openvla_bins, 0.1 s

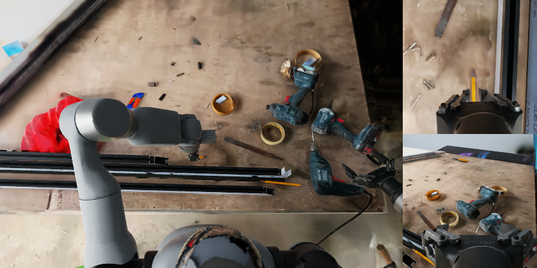R 484 72 1026, -33 -53 78, 92 -37 13, 102. L -19 87 1277, 10 33 94, 3 94 -33, 19. Camera 1257, 1 -33 -94

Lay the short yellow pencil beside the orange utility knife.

128 128 128 128 128 128 255 128 128 130 128 128 128 48
